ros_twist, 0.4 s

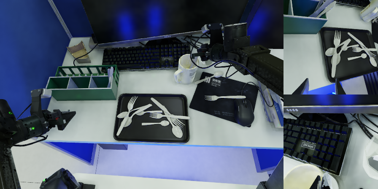R 515 -141 163, 66 44 -61, 38 -90 -24, 2. L 212 299 206, 62 -47 -63, -18 -87 47, 30. Camera -2 3 723, 49 11 -87, 7 -99 -9

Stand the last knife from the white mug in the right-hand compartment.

right_twist: {linear: {x: 0.009, y: -0.012, z: 0.112}, angular: {x: 0.00, y: 0.00, z: 0.00}}
right_gripper: {position: 0.000}
left_twist: {linear: {x: 0.000, y: 0.000, z: 0.000}, angular: {x: 0.00, y: 0.00, z: 0.00}}
left_gripper: {position: 0.030}
